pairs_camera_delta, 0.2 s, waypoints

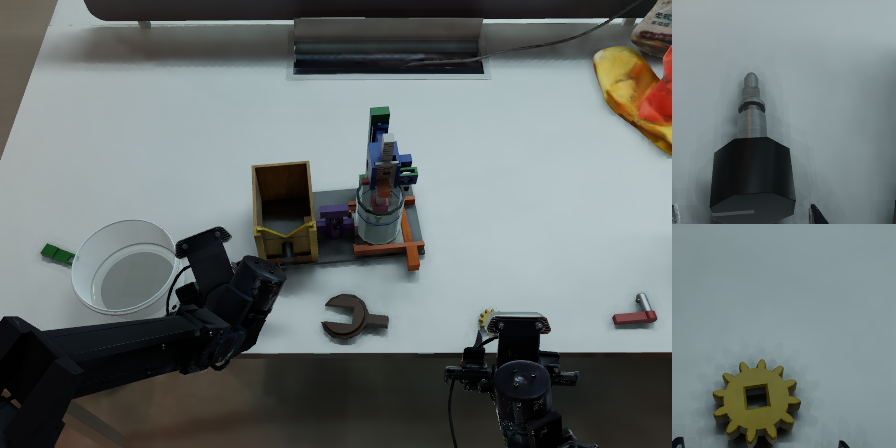R 235 168 862, 5 -47 88, 100 5 -3, 55. L -178 77 906, -30 -31 90, 90 -40 16, 46. Camera 852, 0 -51 -86

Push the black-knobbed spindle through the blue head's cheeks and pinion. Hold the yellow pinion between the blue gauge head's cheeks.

R: position x=-3 y=-10 z=+6 rotation rx=+4.8 ry=-2.6 rz=-3.6 grip=+1 | L: position x=+0 y=-5 z=+10 rotation rx=+0.2 ry=+0.3 rz=+0.0 grip=+1
